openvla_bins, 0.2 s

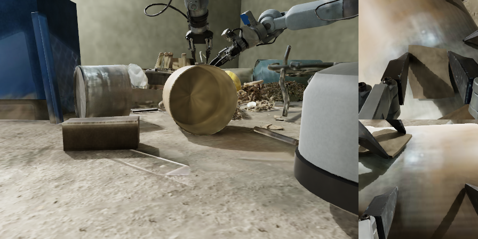R 128 -207 1052, -79 61 -4, -21 -20 96, 71. L 82 -218 995, 13 66 74, 98 5 -21, 39. Camera 264, 0 -98 -21

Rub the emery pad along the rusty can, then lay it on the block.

128 128 128 128 128 128 177 127 127 134 133 130 126 92
